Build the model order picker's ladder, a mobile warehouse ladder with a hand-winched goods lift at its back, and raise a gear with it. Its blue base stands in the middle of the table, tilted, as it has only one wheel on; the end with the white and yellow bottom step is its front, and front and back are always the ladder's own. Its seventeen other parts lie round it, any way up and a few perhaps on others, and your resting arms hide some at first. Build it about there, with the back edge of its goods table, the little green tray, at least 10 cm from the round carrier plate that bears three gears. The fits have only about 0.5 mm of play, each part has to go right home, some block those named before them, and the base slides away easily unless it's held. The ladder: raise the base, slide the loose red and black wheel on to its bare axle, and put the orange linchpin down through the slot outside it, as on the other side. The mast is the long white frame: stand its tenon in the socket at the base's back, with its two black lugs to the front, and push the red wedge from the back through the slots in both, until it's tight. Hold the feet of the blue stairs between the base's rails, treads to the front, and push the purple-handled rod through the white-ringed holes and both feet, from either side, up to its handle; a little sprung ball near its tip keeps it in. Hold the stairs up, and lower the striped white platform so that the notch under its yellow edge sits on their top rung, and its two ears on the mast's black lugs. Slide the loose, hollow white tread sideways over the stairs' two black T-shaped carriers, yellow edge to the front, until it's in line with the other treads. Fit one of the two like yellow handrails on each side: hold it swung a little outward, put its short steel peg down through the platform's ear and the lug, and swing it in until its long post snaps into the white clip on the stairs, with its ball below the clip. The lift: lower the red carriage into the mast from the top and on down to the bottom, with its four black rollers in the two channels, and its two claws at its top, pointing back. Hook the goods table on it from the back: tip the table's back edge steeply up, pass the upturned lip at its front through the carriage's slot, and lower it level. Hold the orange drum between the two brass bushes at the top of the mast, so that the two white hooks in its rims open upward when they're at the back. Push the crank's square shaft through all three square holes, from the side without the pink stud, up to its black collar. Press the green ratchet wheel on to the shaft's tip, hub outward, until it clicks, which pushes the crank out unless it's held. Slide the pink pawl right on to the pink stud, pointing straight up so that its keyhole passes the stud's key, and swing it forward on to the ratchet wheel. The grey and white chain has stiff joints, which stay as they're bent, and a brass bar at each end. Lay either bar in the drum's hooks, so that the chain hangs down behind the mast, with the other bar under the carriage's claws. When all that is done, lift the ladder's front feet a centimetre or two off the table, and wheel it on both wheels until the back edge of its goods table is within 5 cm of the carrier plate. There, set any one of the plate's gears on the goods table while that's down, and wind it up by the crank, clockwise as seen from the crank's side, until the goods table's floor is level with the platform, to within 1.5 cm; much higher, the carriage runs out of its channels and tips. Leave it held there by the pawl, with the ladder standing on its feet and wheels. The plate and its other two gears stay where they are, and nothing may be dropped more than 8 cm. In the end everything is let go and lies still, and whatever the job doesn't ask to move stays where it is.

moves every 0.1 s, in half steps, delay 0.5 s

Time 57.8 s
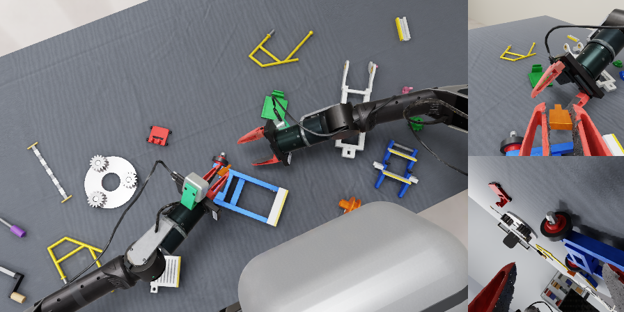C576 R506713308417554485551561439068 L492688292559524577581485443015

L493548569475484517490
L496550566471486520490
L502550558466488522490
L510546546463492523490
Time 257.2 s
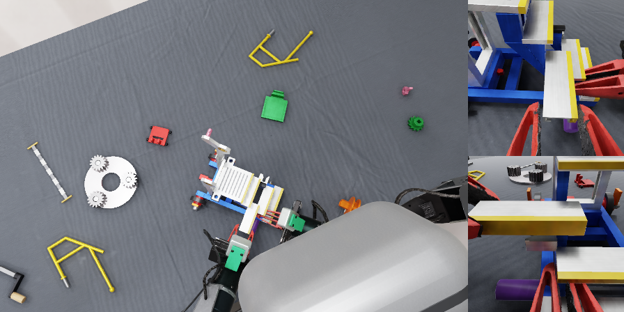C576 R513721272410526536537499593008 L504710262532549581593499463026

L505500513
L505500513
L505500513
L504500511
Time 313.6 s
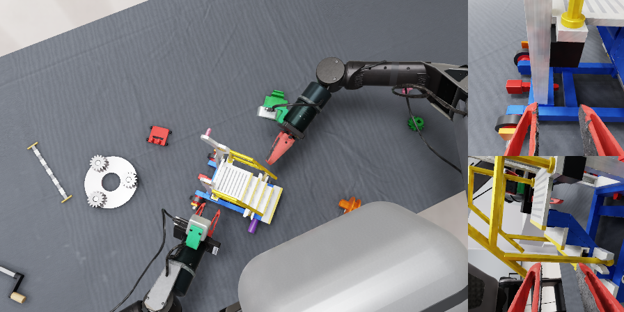C576 R518698300441525424495594535028 L483711274535543583592499461029

R504474535511510505513 L473500516496498505513
R504474535512510503513 L473500516494498504513
R505474533512510503507 L472500518494498504507
R503474532511510505500 L471500520496498505500
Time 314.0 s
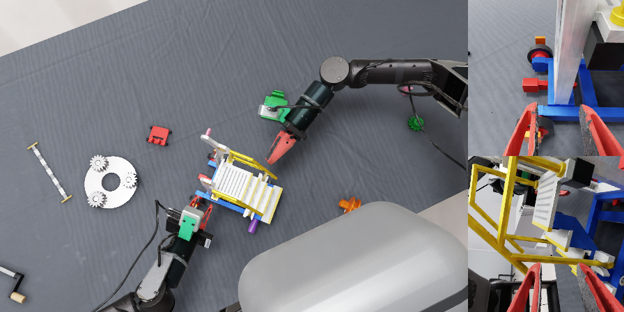C576 R518696300439528426492591541028 L478712277533548581592501461029

R503474532511510505500 L472500518496498505500
R503476532513510506500 L474500519496498505500
R504474535514510504500 L474500519494498504500
R505476533512510503500 L477500516496498505500
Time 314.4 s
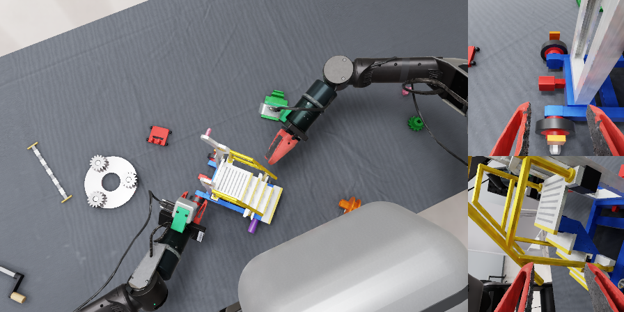C576 R518694300438531428490588547041 L473713281531553579593502463041

R503474532509510504513 L477498516497498503513
R503474532509510504513 L476500518495498502513
R503474532511510505507 L474498519497498503508
R503474532513512506500 L477496520497498503500
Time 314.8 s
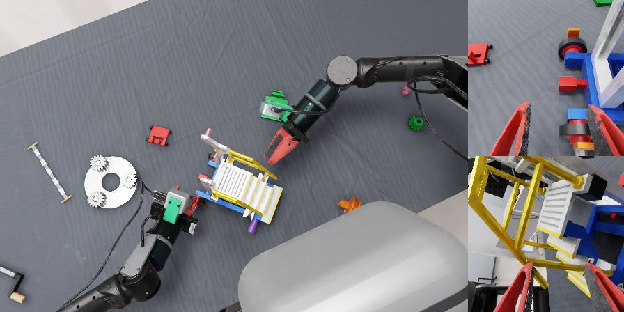C576 R517693299436534431488584553041 L468714284528557577593503464041

R503476532512510503500 L477498520
R505474533512510503500 L477498520497498503500
R503474532511510505500 L476500520495498502500
R504474530511510505500 L478498519496498500500
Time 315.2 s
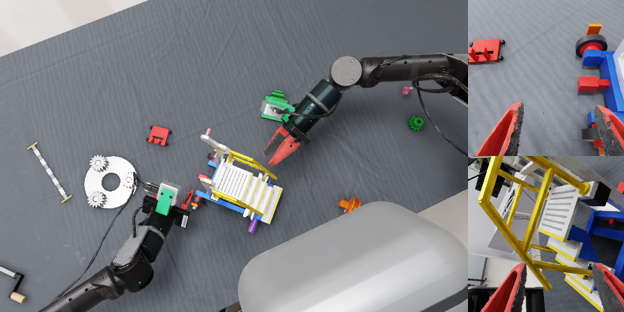C576 R517690299434536434486581557053 L463714288525561575594504465054

R503476532511510505513 L478498519497498501500
R501474531511510505513 L480498519497498501500
R501476531511510505507 L479500521497496501500
R502474529511510505500 L480498524497496501500
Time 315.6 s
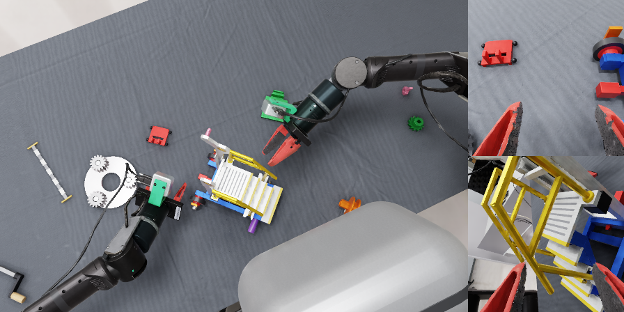C576 R516688299432538438485576563053 L459714291524564573594504467055

R504474530512510503500 L481500522
R504474530512510503500 L481498522498498499500
R502474529511510505500 L479500521496496500500
R502476529509510504500 L480498519
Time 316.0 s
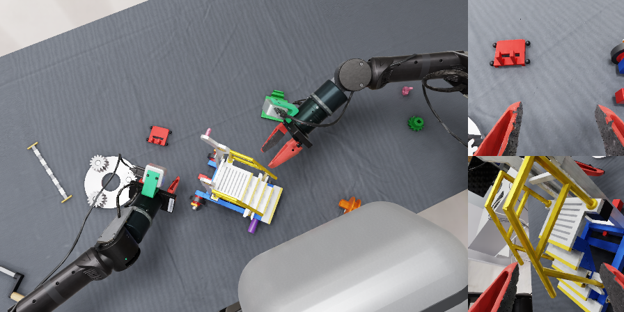C576 R516687299430540441483571568065 L454714295521566572595503469055

R502474529511510505500 L484500521498498499500
R500474529513510506500 L484504521
R500472529513510506500 L485504524498498499500
R500472529513510506500 L485506524496496498500
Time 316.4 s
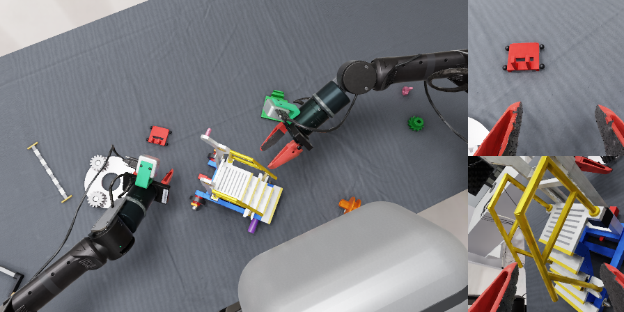C576 R515684299428542445482566573065 L450715300520568571596502471055

R500472529513510506500 L487504525
R501474527513510506500 L487504525498498499500
R503476528509508504500 L490504517
R501474527513510506500 L494508517500498500500
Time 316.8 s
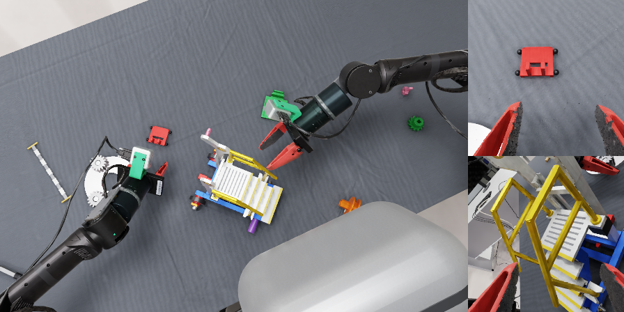C576 R514682298426543449481561577065 L447715304519569570596502473055

R494470528518512508500 L498514519
R495468524520510509500 L500518520499498497500
R495470524518510508500 L501518516
R500474524511508505500 L503514508
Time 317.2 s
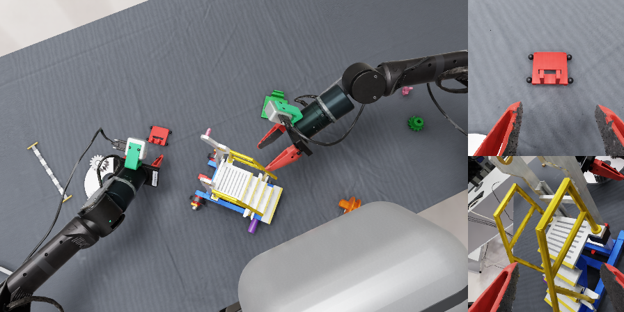C576 R513680297424544452480554582065 L443716309517570569597501475055

R498476523511508505500 L504508502
R495476526513510506500 L503506497
R492476523515508507500 L502504495
R492478523513508506500 L501504494
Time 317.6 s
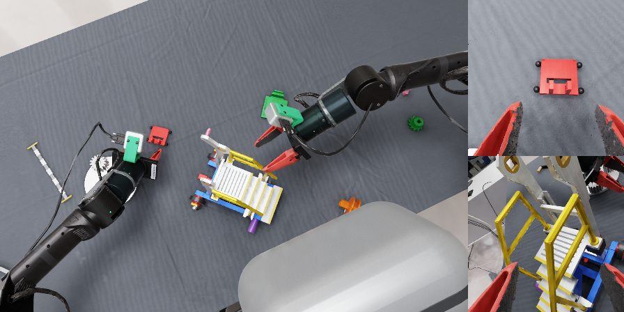C576 R511677297420545460481543588065 L442718313517570569597500476055

R494478522512508508500 L501504494
R495478520510506507500 L500504496
R494484522507506503500 L502504496
R494486523505508502500 L502504496
